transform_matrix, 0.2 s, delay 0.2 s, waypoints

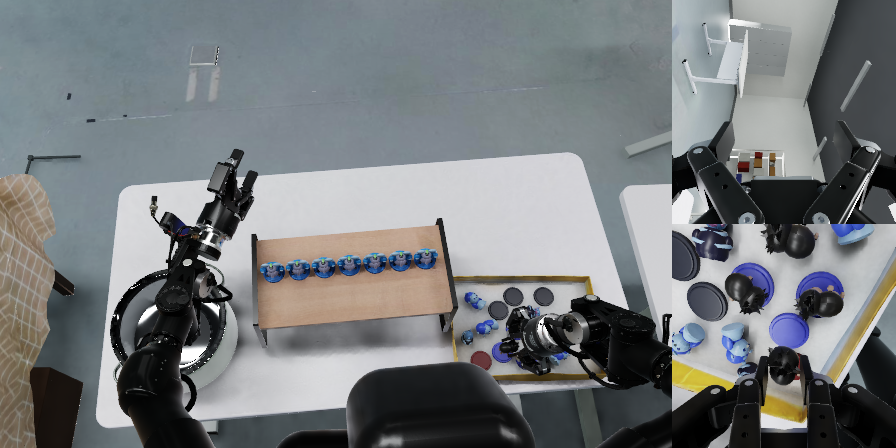R 313 -288 71, 8 24 -97, -95 -28 -15, 30. L 633 255 291, 93 -35 11, -6 15 99, 87. Camera 10 48 1278, 44 3 -90, 1 -100 -2
right matrix: 0.310 -0.947 0.081 0.313 -0.929 -0.283 0.239 -0.288 -0.203 -0.149 -0.968 0.071; gripper: 0.030
left matrix: 0.365 -0.060 0.929 0.633 0.923 0.149 -0.353 0.255 -0.117 0.987 0.110 0.291; gripper: 0.087

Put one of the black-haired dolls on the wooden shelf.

right matrix: 0.313 -0.946 0.080 0.305 -0.926 -0.286 0.245 -0.222 -0.209 -0.151 -0.966 0.123; gripper: 0.012
left matrix: 0.430 -0.037 0.902 0.571 0.872 -0.240 -0.426 0.247 0.232 0.970 -0.071 0.279; gripper: 0.081
